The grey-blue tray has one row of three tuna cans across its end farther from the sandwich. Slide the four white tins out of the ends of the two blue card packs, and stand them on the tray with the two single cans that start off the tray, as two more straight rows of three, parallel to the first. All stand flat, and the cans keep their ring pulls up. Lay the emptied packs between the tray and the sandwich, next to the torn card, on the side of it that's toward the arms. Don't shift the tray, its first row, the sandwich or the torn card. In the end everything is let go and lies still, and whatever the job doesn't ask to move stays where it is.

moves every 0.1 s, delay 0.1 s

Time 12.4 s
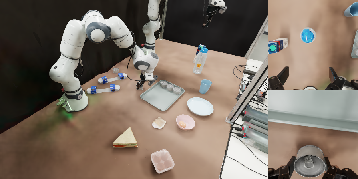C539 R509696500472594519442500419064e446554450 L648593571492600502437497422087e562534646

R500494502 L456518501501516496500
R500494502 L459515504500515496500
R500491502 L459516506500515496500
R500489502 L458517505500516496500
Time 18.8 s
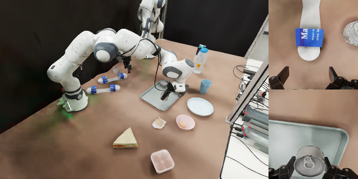C539 R555683452474594522441503419064e460574435 L481686547499600501459498591087e539544616

R506506491497499503490 L492510493499501499500
R506506491497499503490 L491510493
R505506493497499502490 L493508493499501499500
R504506494497499502490 L495506493
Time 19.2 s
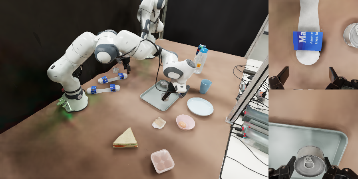C539 R556684451474594522441503419064e461575435 L479689547499600502461498592087e538546613

R502505495497499502490 L497504494
R502505495497499502490 L498502494
R502505495497499502490 L499501494
R503504497 L499501495
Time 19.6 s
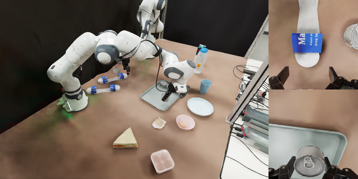C539 R556684450473594521441502419064e462576435 L478690547499600502461498592087e538546612

R503503499 L498501496
R502502500 L498501498
L499501499
hold
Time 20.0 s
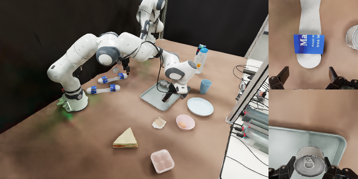C539 R557685449472594520442500418064e463578435 L478690546500600500461500592087e537547612

R499498500
R499498500
R499498500
R498499499
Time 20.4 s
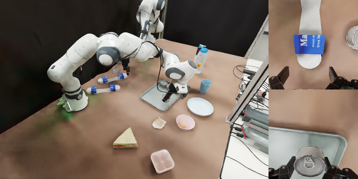C539 R557685449472594520442500419064e463579436 L478690546500600500461500592087e537547612

R498499500
R498499500
R498499500
R498499500
R498499500
R498499500
R498499500
R498499500
R498499500
R498499500
R498499500
R499499500
R499503500 L495502498500501501500
R499508500 L490503496500502501500
R499513500 L489507496
R501516500 L489511497
R503518500 L489515498
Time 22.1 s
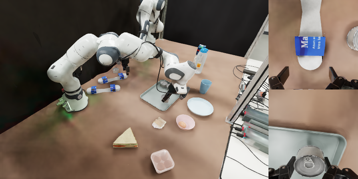C539 R555687449471594520442499419064e463579436 L477690545500600500462500592087e537547611

R505519500 L491515498
R507517500 L493513497
R508517500 L495511497
R509518501 L495511497
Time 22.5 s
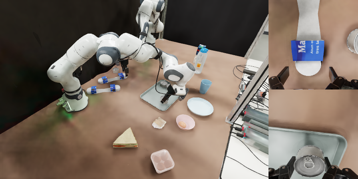C539 R554689449470594519442498419064e463579436 L475694545499600500463499593087e537549608

R509517501 L496509497
R509518501 L495509497
R509519501 L495510497
R509517501 L496508497
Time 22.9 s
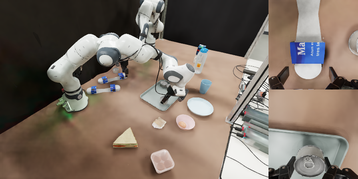C539 R554691449471594520441498419064e463580435 L474696544499600500463499593087e536551607

R509515500 L497507498
R509512500 L497505498
R509511500 L498504498
R508509500 L498503498
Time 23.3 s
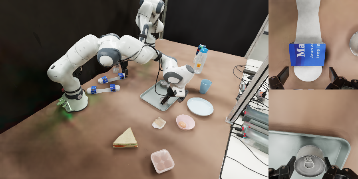C539 R554693449471594520441499419064e464580435 L474697544499600501463499593087e536552606

R507506501 L498503498
R506503500 L498503498
R505500500 L498502499
R503499499
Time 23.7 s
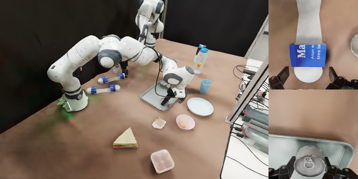C539 R556695450472594519441499419064e464582436 L474697544499600500462499593087e535552606

hold
hold
R498499500
R497499501
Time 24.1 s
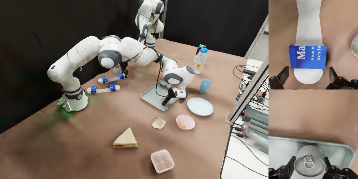C539 R557695449473594519442500419064e465583436 L474697544499600500462499593087e535552605

R497499501
R497499501
R498499500
hold
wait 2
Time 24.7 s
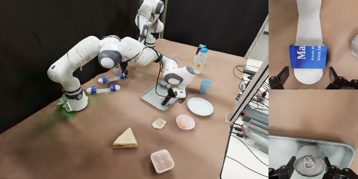C539 R556695449472594519442500419064e465583436 L474697544499600500462499593087e535552605

hold
R500499500501499500515 L501499500500500499460
R500499500501499500515 L501499500500500499460
R500499500501500500515 L500499500500500500460
R500500500500500500510 L500499501500500500460
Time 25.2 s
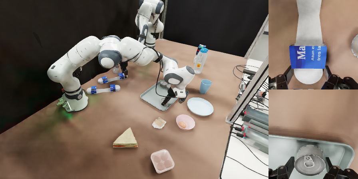C539 R556695449472594519442500418074e465583436 L474697544500600500462500593067e535552605

L501500501500500500460
L501499501500500500460
L501499501500500500460
hold
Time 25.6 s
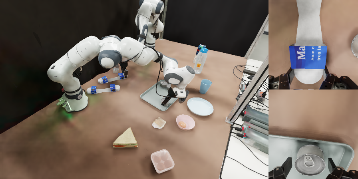C539 R556695449472594519442500418079e465583436 L474697544500600500462500593063e535552605

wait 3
R500498501 L503498502
R500495501 L506497503
R500489501 L510497505
R500483501 L515496506
R495476498 L519496508
R489470495500499500500 L521495510
R475472489500497499509 L518491509
R461477483500495499509 L513487508
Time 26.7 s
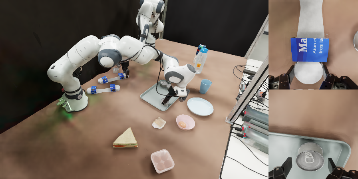C539 R557691449472594519443500418079e464581435 L478698545500600501461500592063e536551606

R458484484500495499508 L508486507
R453488482499495498500 L504477505
R451491482499495497500 L502469504
R455492485499495497500 L501469504
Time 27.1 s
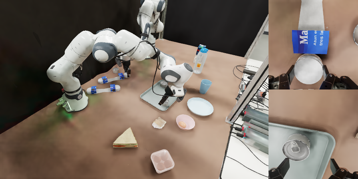C539 R548688443471594518447500415088e459572433 L480695545500600500461500592063e538549609

R452492484498495497500 L511466498500498500490
R450492483498494497500 L520466492500493500490
R455492485498495497500 L522470490501492500490
R453492487498494496500 L529478484501489500490
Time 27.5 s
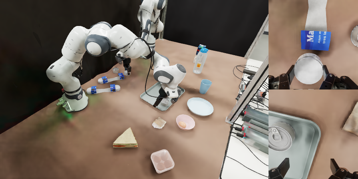C539 R537688439470594516452500412088e452563432 L482688543500600499457501590063e539546613

R451492489498493496500 L532485480501486500490
R453493491498493496500 L529490480502486501490
R450492495498493496500 L530493475502483501490
R449492497498492495500 L530493472502481501490
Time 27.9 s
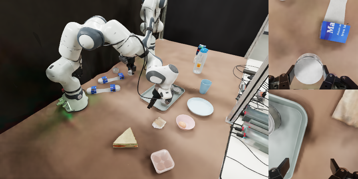C539 R525688436471595514458500409088e446555432 L492684538501600499445501584063e542544615

R453492498497493495500 L526494473502482501490
R450491501497492495500 L526495471502481501490
R449491504497491495500 L526498469502480501490
R453491505498492495500 L522500471502482502490
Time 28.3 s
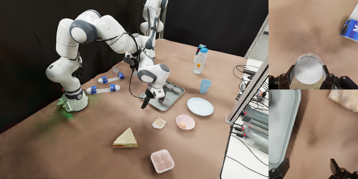C539 R514688436472595511465500406088e439549434 L503683530502600499431503572063e544545614

R452491507498492495500 L524501469502481502490
R451491508498491495500 L525502468503480503490
R455491507498492495500 L523502470503482503490
R454491510498492494500 L525501468502482503490
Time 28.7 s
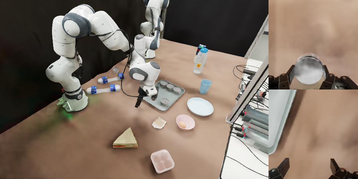C539 R500688440473596508474501403088e430542437 L513683521503600499417503556063e546547611

R454491512498491494500 L526501467502481503490
R458492512498492494500 L523501470502482502490
R457492515498492494500 L524501468503481502490
R457492518498492494500 L525502467503480503490
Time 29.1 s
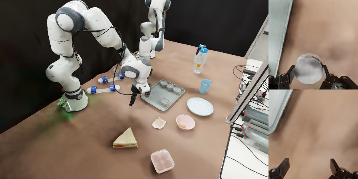C539 R491688444474596505482501402088e423539440 L522682514503600499410503543063e549549608

R461492517499493494500 L523502469502482503490
R461492522499493494500 L525503467502481503490
R462492525499493494500 L527503466502480503490
R466492524499494494500 L524502469502482503490
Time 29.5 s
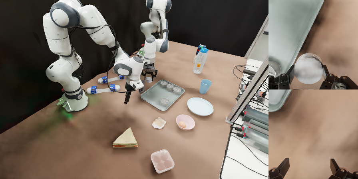C539 R481688450476597502491500400088e416536444 L531682506503600500403503525063e551552605

R467492527500494494500 L525503467502482503490
R468493529500493493500 L526503466502481503490
R472493526500494493500 L523503468502482503490
R475494529499494493500 L525504466502482504490
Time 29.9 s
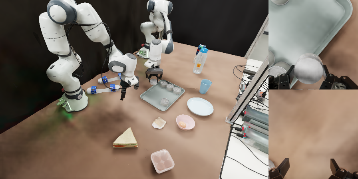C539 R471688460478598501501501400088e409534449 L542682497503600501400503504063e553557600

R477494531499494494500 L527504465502481504490
R481495529500496494500 L525505468502482504490
R483496532500497494500 L527505466502481503490
R484496533499497494500 L527506465502480503490
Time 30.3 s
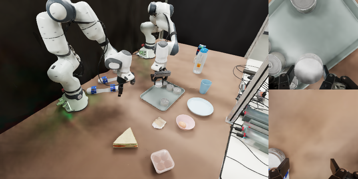C539 R466688470480598499508501400088e405533452 L550683490502600501401503488063e555562596

R486496530499498494500 L524506467502482503490
R487497532499498494500 L525507465501482504490
R489497532499499494500 L525507465501482504490
R490498530500499495500 L524507467501483504490
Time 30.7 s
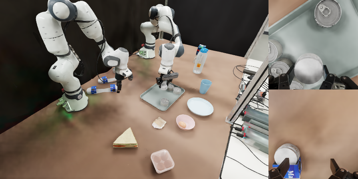C539 R462689481482598498515501401088e404533455 L560683482502600502405503470063e557569591

R492498520500501496500 L516507474501488504490
R494499517500501496500 L512507477501490504490
R496499515500502496500 L509506480501491503490
R497499515501502496500 L509505482501491503490
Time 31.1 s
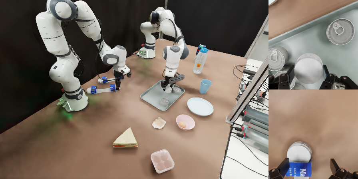C539 R460689488484599497519500402088e403533456 L567684476501600502409502458063e559576587

R497500515501502497500 L508504483501492503490
R497500513501502497500 L507504485501493503490
R498501512501502497500 L505504487501494503490
R499501512501502498500 L504504488501495503490
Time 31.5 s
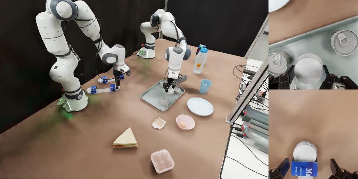C539 R459689492485599497521500402088e403533457 L570685472501600503413502451063e559581585

R499501512501502498500 L503504489501495504490
R499502512501503498500 L504504489501495504490
R499502510501503498500 L502504490500496503490
R500502508501503498500 L500504492500497503490
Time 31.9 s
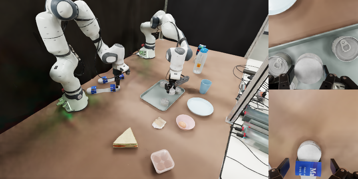C539 R458689494486599497522500402088e402533458 L572685470501600503415502447063e560584583

R501502506501503499500 L498504495501499503490
R501502505501503499500 L497503497501499503490
R501502504501503499500 L497503497501499503490
R501502504501503499500 L497503497501499503490
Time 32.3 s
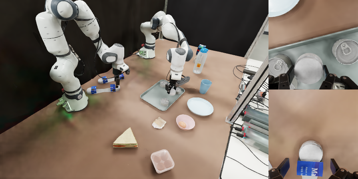C539 R458688495486599497522500402088e402533458 L573685469501600503416502446063e560586583

R500502504 L498503497
R500502503 L499502497
R499502501 L499502498
hold
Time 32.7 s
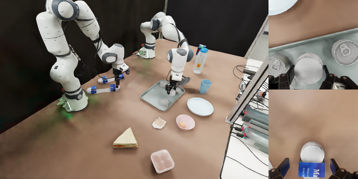C539 R458689496487599498520500402088e403533458 L572686469498600503417500444063e560588582

hold
L500498501
L501498501
L501498502
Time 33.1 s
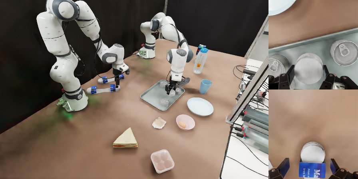C539 R458689496487599498519500402088e403533458 L572686468498600503416500445063e560589582

L501499502
L500499502
L500499502
L500499502
L500499502
L500499502
L500499502
L500499502
L500499502
L500499502
L500499502
L500500502
hold
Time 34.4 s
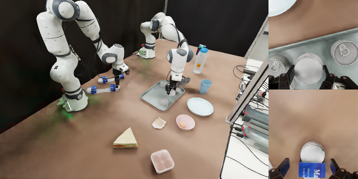C539 R458689496487599498519501402088e403533458 L572686468498600503416501445063e560589582

hold
hold
hold
hold
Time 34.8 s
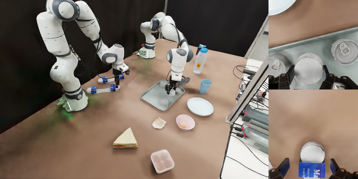C539 R458689496487599498519501402088e403533458 L572686469498600504416501445063e560588582

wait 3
R503502498499502500500 L500503497
R505505496499503500500 L502507495
R505509496499503500500 L502511495
R505512497 L502515495
R503515498 L501519495
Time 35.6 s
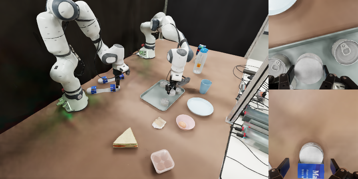C539 R459689495488599498518501402088e404533458 L572686469498600504416501445063e560588582

R502518500 L501520494
R502519501 L501520493
R502519502 L501518492
R502516502 L502514492
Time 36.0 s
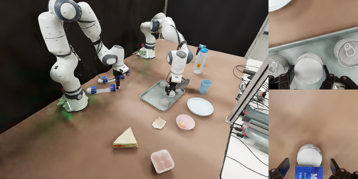C539 R459692494489599497518500402088e407534457 L572690470498600505416501445063e560590581

R503515503 L502513492
R503514503 L502513491
R504514504 L502514491
R504515504 L502515491
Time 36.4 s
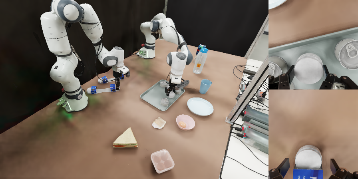C539 R459694494488599497518499402088e410534457 L572693470498600505416501445063e560591581

R504513505 L502513491
R503511505 L502510491
R504509506 L502508491
R504508506 L502506491
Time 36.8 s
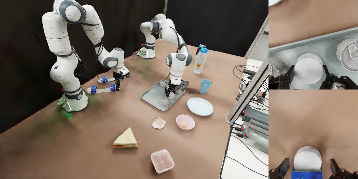C539 R459696494488599497518499402088e412535457 L572695470498600505416501445063e560592581

R504507506 L502506491
R504507505 L502506491
R503507505 L502506491
R502506503 L502505493
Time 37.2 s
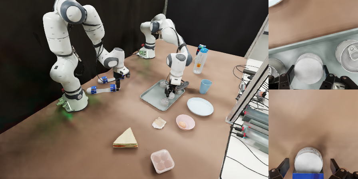C539 R460696495488599497517499401088e414535457 L572695469498600504416501445063e560593581

R502504501 L502503494
R501502500 L501501497
hold
R500498499 L499498501
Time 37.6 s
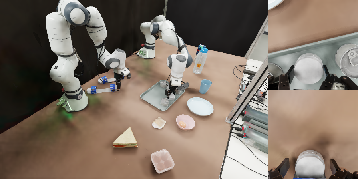C539 R460698495486599498516500401088e418537456 L573697467498600503416500445063e560595580

R499497499 L499497502
R499497499 L499498502
R499497499 L499498503
R499497499 L500498503
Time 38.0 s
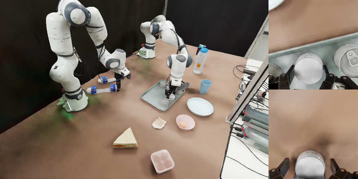C539 R460698495486599498516500401088e418537456 L573697467498600503416500445063e560596580

R499497499 L501498503
R499497499 L501498503
R499497498 L501498503
R500497498 L500498503
R500497498 L500498503
R500498498 L500499503
R499498498 L500499503
R498499498 L500500503
R498499498 L500500502
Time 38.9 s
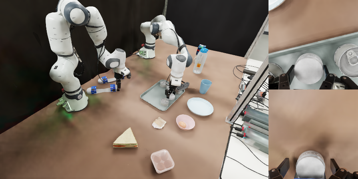C539 R461698496487599498517500401088e417537456 L573696467498600503416500445063e560595580

R498500499 L500501502
hold
hold
hold
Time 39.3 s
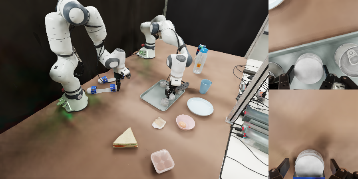C539 R460698495487599498516500401088e416536456 L573696468498600504416500446063e560595580

hold
hold
hold
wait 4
R501500500500500500460 L500500499499500500516
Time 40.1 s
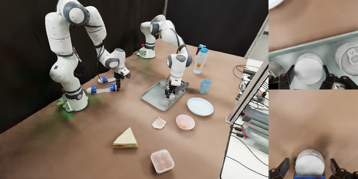C539 R460698495487599497517500401088e416536456 L573696468498600504416501446063e560595580

R501500500500500500460 L500500499499500500516
R501500500500500500460 L500500499499500500516
R501500500500500500460 L500500499499500500513
R500500500500500500460 L500502500
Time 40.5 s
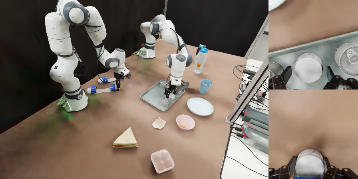C539 R460697495487599497517500401063e416536456 L573695467498600503416500446079e560594580

R500500500500500500460 L500505501
R500500500500500500460 L500506501
L500505500
L501502500
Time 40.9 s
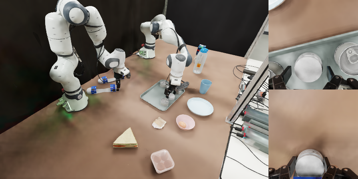C539 R460697495487599497517500401063e416536456 L573696468498600503416500446079e560594580

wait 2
R503499500 L501497499
R505498500 L500493499
R509498501 L500486499
R513497502 L500479499
R517497504 L494473505501499501500
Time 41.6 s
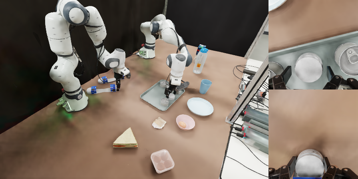C539 R461697495487599498516500401063e416536456 L573695467499600502416500446079e560593581

R519497504 L488469511502498501500
R516496504 L476475523503495501508
R513496504 L464481533503493502508
R510496504 L461488535503494502508
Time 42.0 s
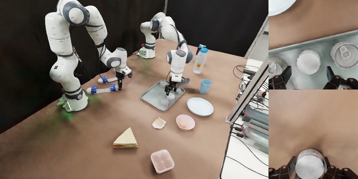C539 R465696495489599498516500401063e417536456 L571688468499600502418500443082e559587582

R508491503 L458493538503493502500
R506486502 L458495539503493502500
R504483502 L461497535502493503500
R504475498 L460497535501492503500
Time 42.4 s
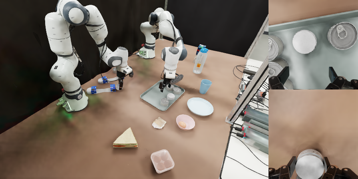C539 R466694496488599497515499401063e416536456 L561686477499600504421502438087e556576586

R503468493501499500490 L458496535501492504500
R504466490 L460495533501492504500
R505471477500501499490 L459494534501492504500
R504478465500502500490 L458494534501491504500
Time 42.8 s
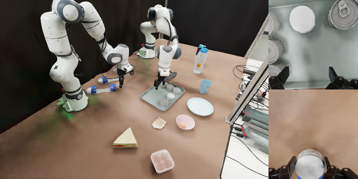C539 R467688496487599498515500401063e409534456 L551687486498600505426502433087e553568591

R502486460500503500490 L460494532501492504500
R503491454500503500490 L459495532501492503500
R503494453501504500490 L457494533501492503500
R503494458501503501490 L460494530500492504500
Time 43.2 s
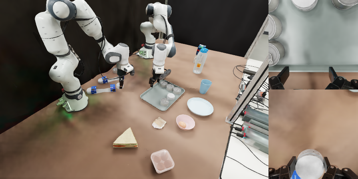C539 R469684484488599498510499401063e402532455 L539687495497600506432502427087e549561596

R505495457501504500490 L458494531500492504500
R506495457501504500490 L458494532500491504500
R506495460501504500490 L461494530501492503500
R510495459501504500490 L460494531501491503500
